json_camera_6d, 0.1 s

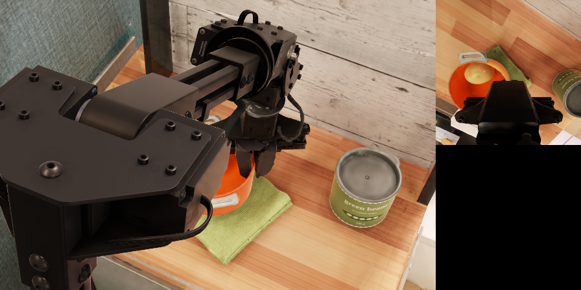R 34 16 643, -5 57 82, 100 -2 7, 4. Camera 595, 0 -58 -81
{"arm": {"position": [0.034, 0.016, 0.643], "rotation": [-0.062, -0.820, 0.569, 0.997, -0.024, 0.074], "gripper": 0.004}}

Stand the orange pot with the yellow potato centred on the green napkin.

{"arm": {"position": [0.047, 0.034, 0.651], "rotation": [-0.064, -0.829, 0.556, 0.997, -0.034, 0.063], "gripper": 0.000}}
